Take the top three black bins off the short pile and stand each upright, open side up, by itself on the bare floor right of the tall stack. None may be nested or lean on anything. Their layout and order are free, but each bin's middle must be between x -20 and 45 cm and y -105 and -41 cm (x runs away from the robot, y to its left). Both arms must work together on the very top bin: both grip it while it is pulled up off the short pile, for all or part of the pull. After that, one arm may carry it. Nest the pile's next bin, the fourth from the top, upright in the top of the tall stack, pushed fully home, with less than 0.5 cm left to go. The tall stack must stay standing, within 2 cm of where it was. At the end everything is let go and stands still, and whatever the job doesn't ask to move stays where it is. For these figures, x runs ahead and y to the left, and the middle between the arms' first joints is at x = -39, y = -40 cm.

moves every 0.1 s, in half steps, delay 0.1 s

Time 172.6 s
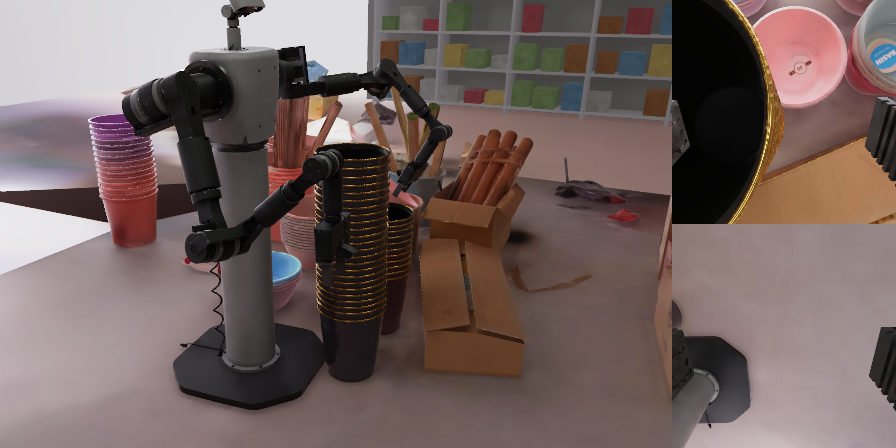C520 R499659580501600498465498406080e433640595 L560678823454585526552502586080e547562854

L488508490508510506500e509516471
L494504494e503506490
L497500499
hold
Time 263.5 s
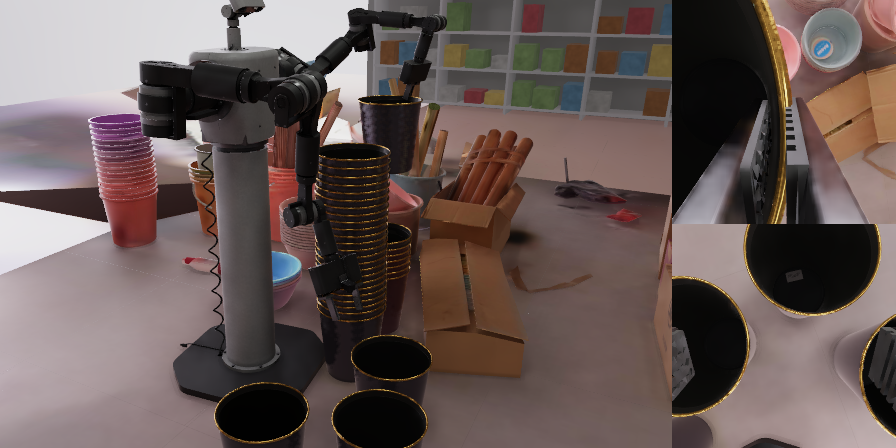C520 R508695600528591469426500432080e482546599 L568577831476595519561499579007e520509872

L511352358507500495494e515398357
L494356336505504496494e505408343
L477366317503508497494e496418334
L460384312501512496494e487434333
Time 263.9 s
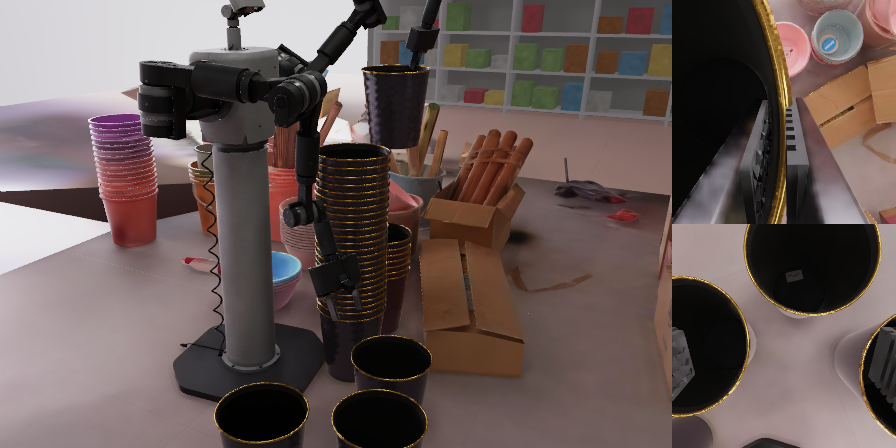C520 R508695600528591469426500432080e482546599 L567550802477595521562498579007e522491846

L443400310501516497494e478450338
L426416312500518500494e472462338
L416438324500520500494e466476351
L412454344501520502494e463488367
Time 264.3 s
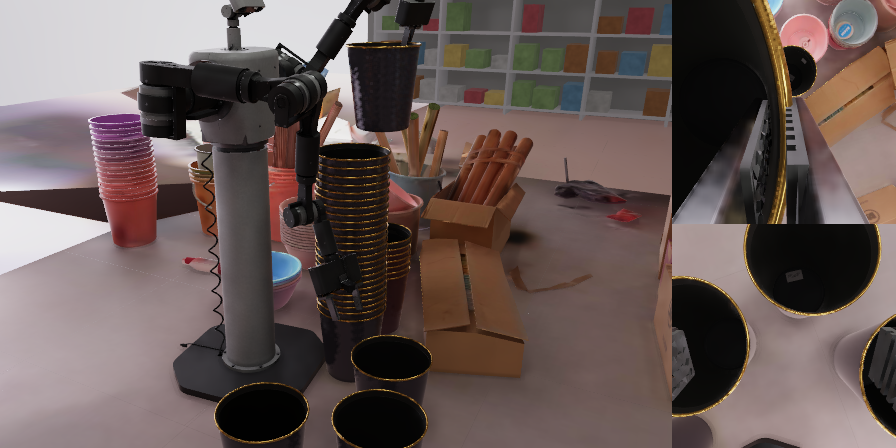C520 R508695600528591469426500432080e482546599 L554529764479595522570499571007e518481813

L417470368501518502494e465496385
L426480395501516502494e469502407
L444488427501512502494e476504434
L468496458501508502494e486504460
